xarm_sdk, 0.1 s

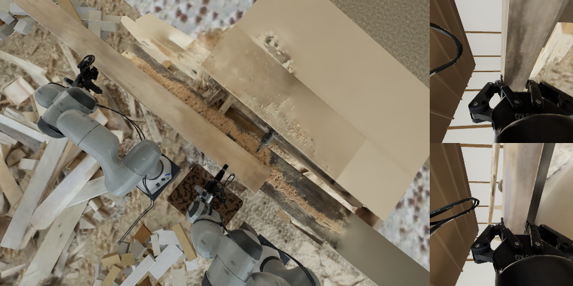R 246 92 27, 100 8 -2, -2 -1 -100, 53. L 243 1120 26, 94 34 -4, -4 -2 -100, 53. Camera 196 127 1094, 11 9 -99, 63 -78 0
right.set_servo_cartesian([246.1, 91.6, 27.2, -91.0, -0.7, -85.3])
right.set_gripper_position(517)
left.set_servo_cartesian([242.6, 1119.6, 25.5, -92.4, -0.3, -70.2])
left.set_gripper_position(517)

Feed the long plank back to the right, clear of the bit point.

right.set_servo_cartesian([245.9, 92.5, 30.9, -90.6, -0.5, -85.8])
right.set_gripper_position(125)
left.set_servo_cartesian([242.9, 1125.9, 28.5, -91.5, -0.3, -69.7])
left.set_gripper_position(121)
